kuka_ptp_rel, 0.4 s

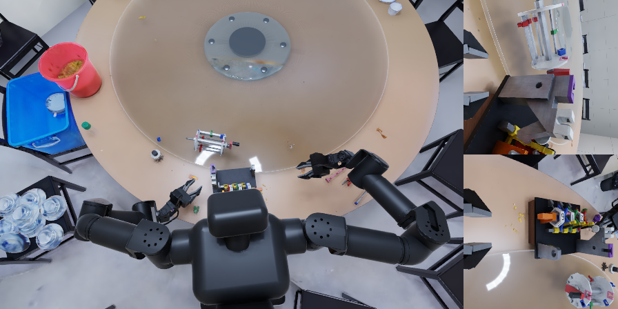R joints -85 -106 106 -124 -32 0 60, 259 -312 221, 0 64 -76, 100 0 0, 33. L joints -71 69 -148 -109 37 -42 31, 273 177 93, 65 -67 -36, -73 -69 -4, 43. Camera 10 4 1258, 33 -1 -94, -9 -100 -2

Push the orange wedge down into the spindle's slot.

R: GRIP(34.1)
L: PTP_REL {A1 2.09, A2 -0.59, A3 0.58, A4 1.93, A5 8.04, A6 -0.39, A7 1.62}
L: GRIP(43.9)
